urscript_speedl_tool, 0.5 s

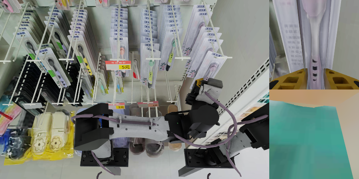R 594 582 412, 2 56 83, 100 2 -4, 94. L 233 559 342, 32 0 95, 95 1 -32, 18. Camera 1371, -2 87 49, 100 2 0

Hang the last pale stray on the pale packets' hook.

speedl(in_tool([0.000, 0.000, 0.000, 0.00, 0.00, 0.00]), a=5) # right
rq_move(0) # right
speedl(in_tool([-0.001, -0.008, 0.024, -0.03, 0.00, -0.01]), a=5) # left
rq_move(255) # left
